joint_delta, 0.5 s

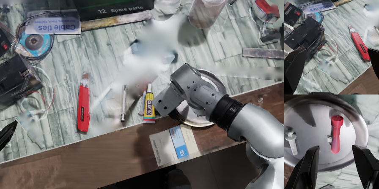R joints -85 -38 86 18 -14 15 71, 326 -120 44, 11 -17 -98, 79 62 -2, 42. L joints -4 48 54 -41 1 85 -82, 219 290 190, 75 -28 -59, -32 -95 5, 82. Camera 159 1 713, 22 -1 -98, 3 -100 1

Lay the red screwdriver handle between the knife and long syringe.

R501500494501501501498501 L500500500500500500500501
